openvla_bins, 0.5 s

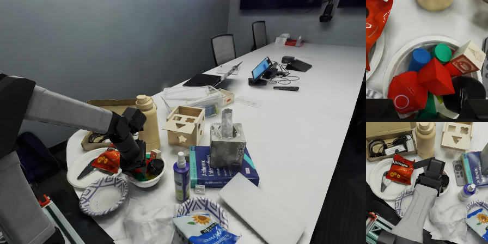R -148 186 646, 11 61 78, 98 -20 1, 26. Camera 558, -3 -85 -52

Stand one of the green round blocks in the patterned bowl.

116 72 83 109 150 162 52
